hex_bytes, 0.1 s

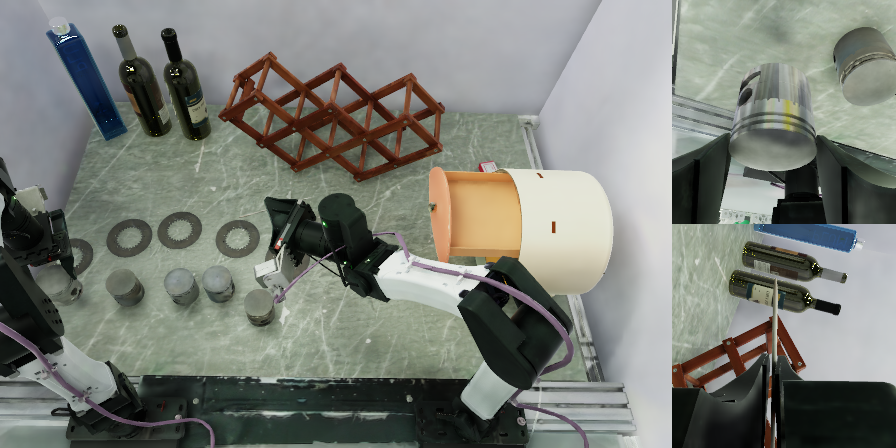R -89 740 484, -87 26 41, -28 -96 1, 2. L -472 808 369, -2 100 1, 91 1 42, 59. Camera 944, 4 85 52, 100 -4 0

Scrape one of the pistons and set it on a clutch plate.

800800800800800800FFF8268B57F57D184C99CCB4
